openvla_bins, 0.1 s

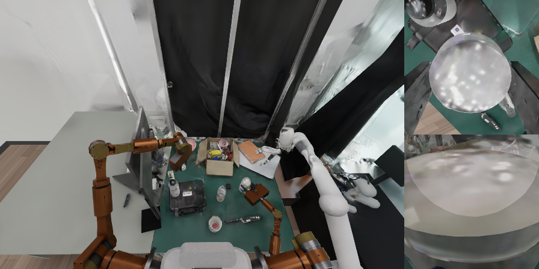R 329 373 1226, -53 -47 71, 84 -38 37, 61. L -120 201 1016, 0 68 74, 53 -62 57, 39. Camera 1329, 0 -68 -74

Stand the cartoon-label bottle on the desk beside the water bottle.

129 128 128 128 128 128 154 128 128 128 128 128 128 84
